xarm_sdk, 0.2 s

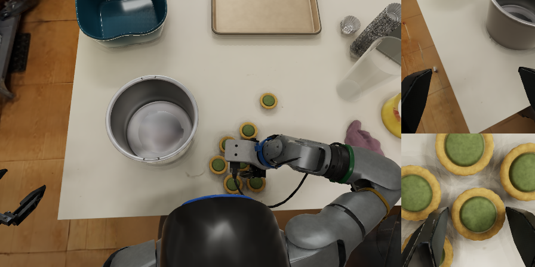R 186 -94 17, 6 37 -93, 98 -19 -1, 55. L 161 350 192, 73 -37 -58, -44 -90 2, 82. Camera 79 24 665, 29 -3 -96, -10 -100 0
right.set_servo_cartesian([185.7, -94.0, 16.5, -179.2, -21.8, 78.9])
right.set_gripper_position(575)
left.set_servo_cartesian([160.8, 350.3, 192.4, 178.3, -54.6, -25.0])
left.set_gripper_position(850)

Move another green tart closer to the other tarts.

right.set_servo_cartesian([186.5, -94.1, 32.8, -179.0, -21.8, 79.0])
right.set_gripper_position(561)
left.set_servo_cartesian([160.9, 350.3, 192.5, 178.4, -54.6, -25.0])
